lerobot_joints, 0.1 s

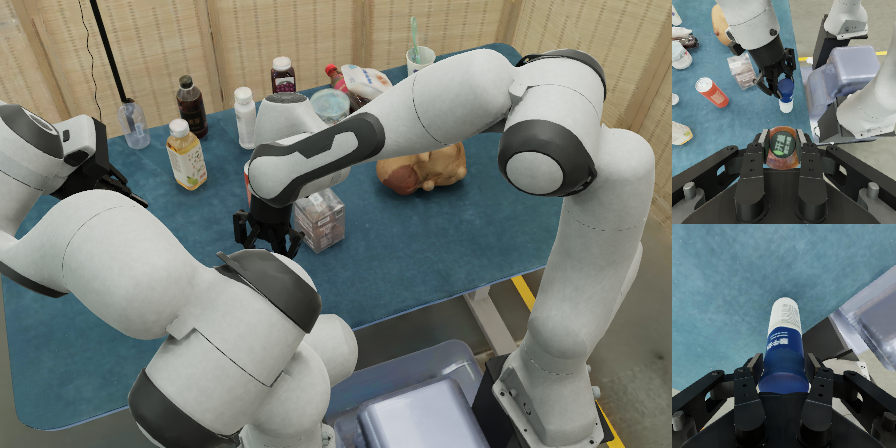R joints 40 9 12 -127 29 131 26, 285 216 180, -31 25 -92, -64 -77 0, 46. L joints 1 -34 36 -132 -9 87 76, 286 403 391, 1 -55 -84, -100 1 -2, 28. Camera -471 276 1277, 59 -15 -80, -26 -97 0
{"right_j1.pos": 39.6, "right_j2.pos": 8.5, "right_j3.pos": 12.0, "right_j4.pos": -126.5, "right_j5.pos": 29.0, "right_j6.pos": 131.3, "right_j7.pos": 25.8, "right_grip.pos": 54, "left_j1.pos": 1.2, "left_j2.pos": -34.1, "left_j3.pos": 36.3, "left_j4.pos": -132.2, "left_j5.pos": -9.2, "left_j6.pos": 86.5, "left_j7.pos": 76.2, "left_grip.pos": 33}

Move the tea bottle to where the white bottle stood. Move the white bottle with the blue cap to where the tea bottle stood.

{"right_j1.pos": 40.8, "right_j2.pos": 12.1, "right_j3.pos": 12.1, "right_j4.pos": -121.7, "right_j5.pos": 26.5, "right_j6.pos": 131.4, "right_j7.pos": 29.8, "right_grip.pos": 7, "left_j1.pos": 1.8, "left_j2.pos": -34.6, "left_j3.pos": 36.0, "left_j4.pos": -130.3, "left_j5.pos": -7.6, "left_j6.pos": 84.0, "left_j7.pos": 75.3, "left_grip.pos": 1}
